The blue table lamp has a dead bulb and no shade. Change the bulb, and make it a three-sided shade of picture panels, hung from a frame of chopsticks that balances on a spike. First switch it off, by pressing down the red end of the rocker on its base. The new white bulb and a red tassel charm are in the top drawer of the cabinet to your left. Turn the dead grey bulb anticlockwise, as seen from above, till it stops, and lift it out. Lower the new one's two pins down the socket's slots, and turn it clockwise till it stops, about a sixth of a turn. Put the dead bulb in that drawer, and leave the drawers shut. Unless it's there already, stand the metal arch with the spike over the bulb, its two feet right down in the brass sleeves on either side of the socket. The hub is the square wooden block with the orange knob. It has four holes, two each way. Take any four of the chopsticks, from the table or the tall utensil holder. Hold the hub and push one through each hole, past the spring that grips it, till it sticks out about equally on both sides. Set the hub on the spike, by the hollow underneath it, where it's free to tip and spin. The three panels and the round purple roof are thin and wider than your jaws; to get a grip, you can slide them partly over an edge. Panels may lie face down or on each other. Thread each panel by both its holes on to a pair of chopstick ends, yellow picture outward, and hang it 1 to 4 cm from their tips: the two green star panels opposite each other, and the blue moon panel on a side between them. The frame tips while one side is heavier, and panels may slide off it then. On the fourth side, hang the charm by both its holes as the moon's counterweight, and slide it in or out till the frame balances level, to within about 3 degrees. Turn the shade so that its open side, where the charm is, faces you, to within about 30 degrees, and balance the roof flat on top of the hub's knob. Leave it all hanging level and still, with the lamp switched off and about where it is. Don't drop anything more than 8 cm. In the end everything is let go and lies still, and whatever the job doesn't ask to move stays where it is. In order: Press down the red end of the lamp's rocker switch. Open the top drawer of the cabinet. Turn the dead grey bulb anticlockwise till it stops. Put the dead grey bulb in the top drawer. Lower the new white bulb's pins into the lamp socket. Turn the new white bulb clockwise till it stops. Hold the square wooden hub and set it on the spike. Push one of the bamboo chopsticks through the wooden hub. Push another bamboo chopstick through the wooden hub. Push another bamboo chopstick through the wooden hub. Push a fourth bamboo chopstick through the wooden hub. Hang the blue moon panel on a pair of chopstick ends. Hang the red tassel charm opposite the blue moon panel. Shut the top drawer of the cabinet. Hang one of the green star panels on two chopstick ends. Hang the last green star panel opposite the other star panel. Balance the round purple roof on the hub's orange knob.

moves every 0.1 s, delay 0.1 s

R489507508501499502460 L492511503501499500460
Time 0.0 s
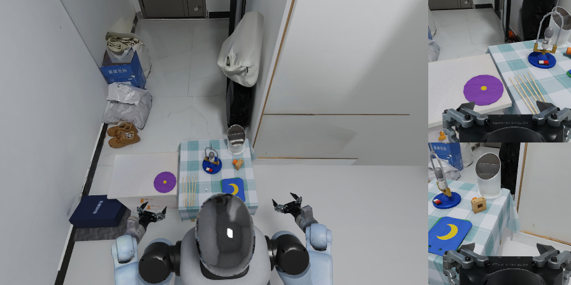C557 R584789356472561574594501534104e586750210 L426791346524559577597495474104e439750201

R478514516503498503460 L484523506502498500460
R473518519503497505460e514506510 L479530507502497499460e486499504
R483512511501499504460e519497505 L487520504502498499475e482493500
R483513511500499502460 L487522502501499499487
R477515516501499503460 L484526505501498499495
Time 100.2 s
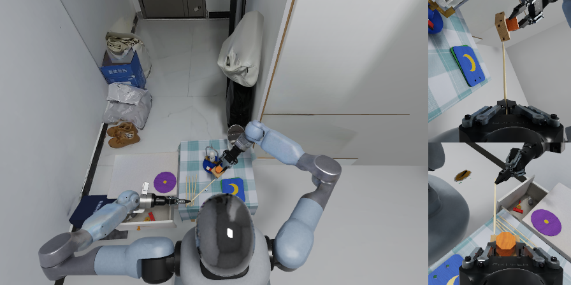C557 R502776382444575465431481570032e611708348 L470787345595530506530412462003e369711271

R496503497e496489504
hold
hold
R498500499
R498500499
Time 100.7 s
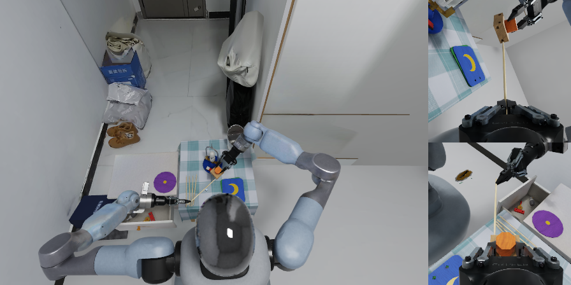C557 R501777381444575464431482570032e610706348 L470787345595530506530412462003e369711271

hold
hold
hold
R499499499
R500499498
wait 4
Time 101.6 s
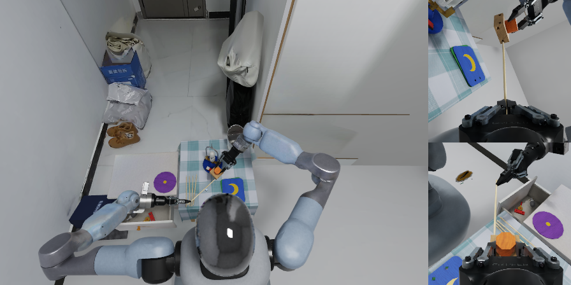C557 R501777381444575464430482569032e610706349 L470787345595530506530412462003e369711271

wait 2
R498500498
R496500497
R495500496
R496501496
R496500495
R494500495e499492501
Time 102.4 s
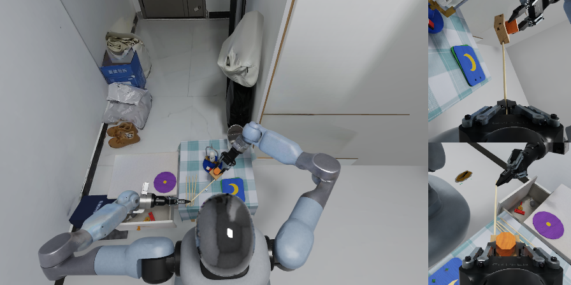C557 R499777379444575464431482570032e610706349 L470787345595530505530412462003e369711271

R496500496e499491502
R498500498
hold
hold
hold
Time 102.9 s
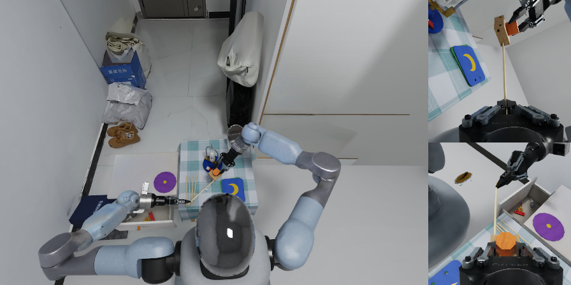C557 R498777379444575464431482570032e610704349 L470787345595530505530412462003e369713271

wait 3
L509499508
L517499516
L522498520
L521497521
L521497522
L520497522
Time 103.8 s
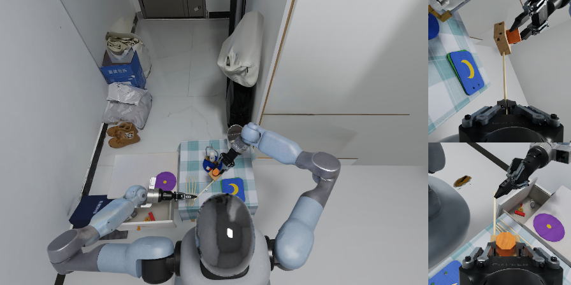C557 R499777379444575464430482569032e610704349 L480787353595530505530412463003e371720276

L512497515
L510497513
L512497514e503503515
L513497515e503502517
L507498509
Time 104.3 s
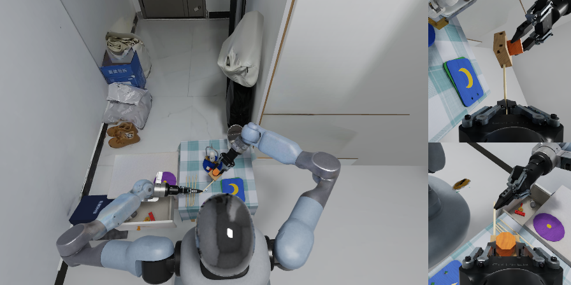C557 R498777379444575464431482570032e610704349 L486786360595530505530412462003e373725282

L506499507
L506499507
L507498507
L505499506e501495511
L505499506e500493511
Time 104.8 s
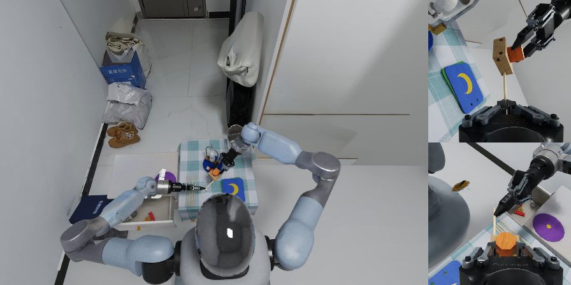C557 R498777379444575464430482569032e610704349 L489786363595530505530412462003e374726286

L504498505
L504499505
L504499505
L503499504
L501499502e500495505
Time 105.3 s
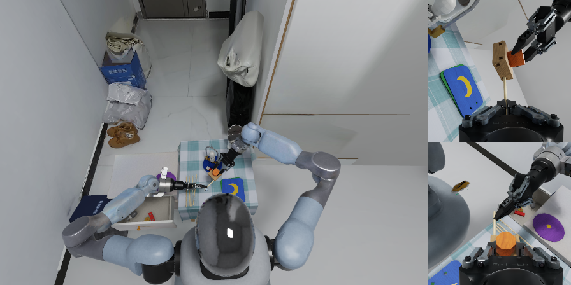C557 R498777379444575464431482570032e610704349 L491785365595530505530412462003e374725289

Le499495504
hold
hold
hold
L499499500500500499514
L499499500500500499509
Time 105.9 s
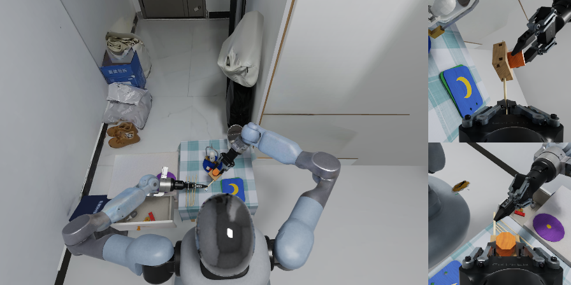C557 R498777379444575464431482570032e610704349 L492785365595529505529412462005e374725290

L499501501500500500506
L499502501
L499502501
hold
L494500500
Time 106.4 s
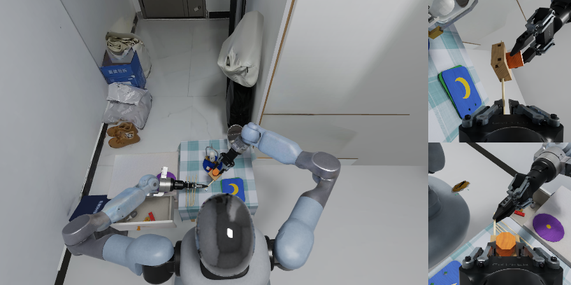C557 R498777379444575464431481570032e610704349 L491785365596529505529412462011e374724289

L488498500
L478496500
L473494500
L481498503502494507500
L492503504503490513500e492476484
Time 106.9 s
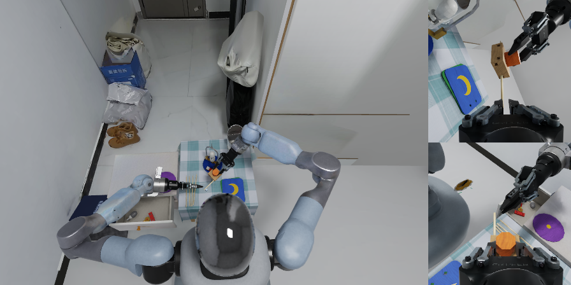C557 R498777379444575464431481570032e610704349 L482784365594533509533413463011e372720286

L500506499504491515500e493479486
L501512498504491515500
L499518498505490514500
L498523497505491513500
L495527494504491513500
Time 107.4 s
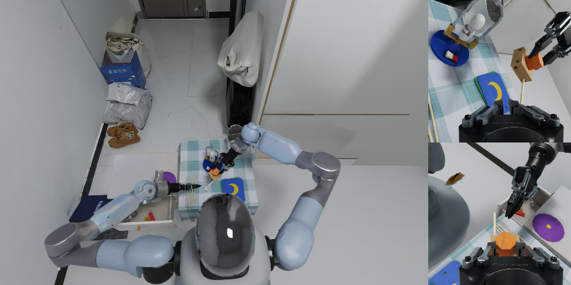C557 R498777379444575464431481570032e610704349 L481791367579554529561429465011e370713279

L492529494505490514500
L489529491505489514500
L488528489505490513500
L485527487505490512500
L482526486505489512500
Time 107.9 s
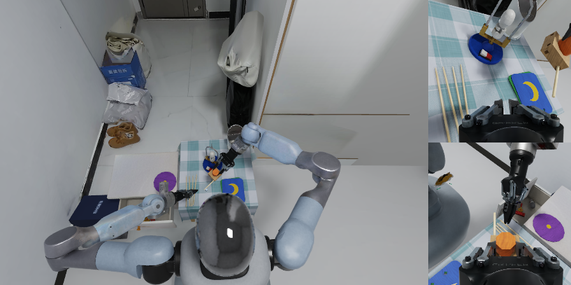C557 R498777379444575464431481570032e610704349 L473805366556567549583451473011e369713277

L480526483504489513500
L481524482504489513500
L482522483504489512500
L482522483503489512500
L484523485503489513500
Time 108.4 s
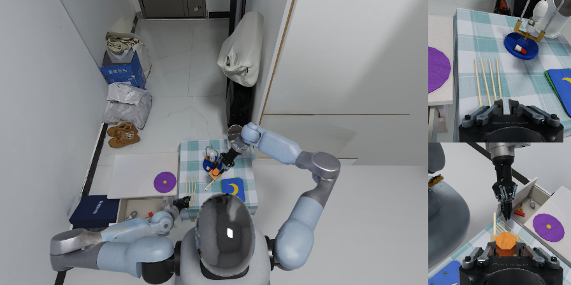C557 R498777379444575464431481570032e610704349 L461816361526571565596475489011e371719278

L489522487502490512500
L495516490501494507500e508527503
L495514494501495507500e510527501
L493515497501493509500
L498515497501494508500
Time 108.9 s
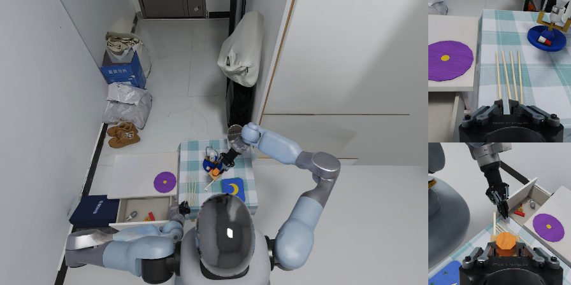C557 R498777379444575464431481570032e610704349 L457823358505572570600491502011e375732281

L498512497500496506500
L497511497499498503500
L498508499
L498508499
L499508499
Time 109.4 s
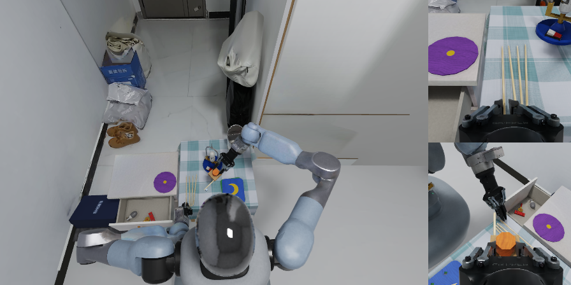C557 R498777379444575464431481570032e610704349 L457827357499572570600496505011e378739284

L499508498
L499507499
L499505499
L499503499
L499502499
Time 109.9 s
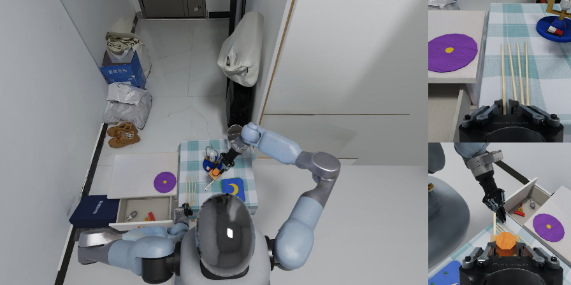C557 R498777379444575464431481570032e610704349 L457829357499572570600496505011e379740284

L499502499
L499502499
L499501499
L499501499
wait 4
L499503499
L499505500
L500506500
L501504500
L501504500
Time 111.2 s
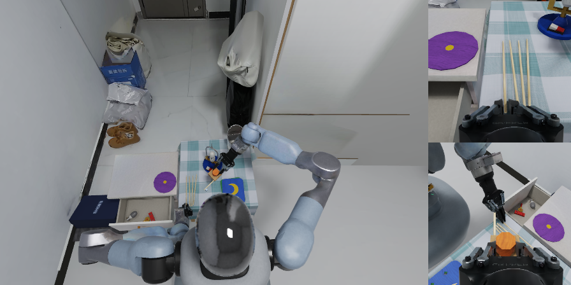C557 R498777379444575464431481570032e610704349 L456831357498572570600497506011e379741284

L501504500
L500504500
L500504500
L500500500
L500500500
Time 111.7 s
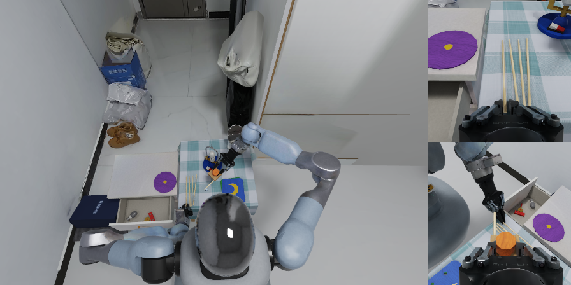C557 R498777379444575464431481570032e610704349 L457832358499571570600496506011e380741284

hold
L500499500
L500498499
L499499499
hold
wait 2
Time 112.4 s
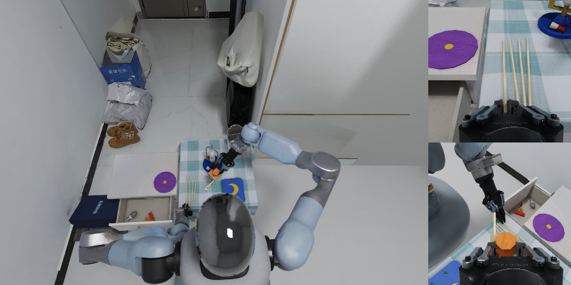C557 R498777379444575464431481570032e610704349 L456832357498572570600497506011e379741284

hold
L501501500501500500489
L501503500501500500489
L500504500500500500495
L499504499
L499504499
